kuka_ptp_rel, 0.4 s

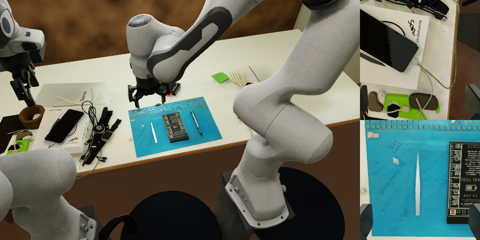R joints -63 24 100 -147 -36 137 20, 333 -33 154, 0 0 -100, 1 -100 0, 85. L joints 0 -40 0 -155 1 112 45, 319 312 304, -5 2 -100, -100 1 5, 85. Camera -337 37 849, 62 -17 -76, -26 -96 0

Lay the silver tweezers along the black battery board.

END
